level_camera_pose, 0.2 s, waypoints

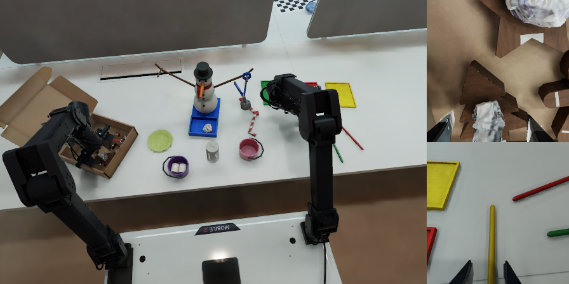R 371 776 559, 86 50 1, 1 -1 -100, 26. L -417 784 396, -3 100 2, 41 0 91, 58. Camera 824, -2 87 49, 100 2 0
R593694390586550501501499400026 L396696349497600502541500591058

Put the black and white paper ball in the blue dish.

R593694390586551501501500400026 L396697349497600502541500591058
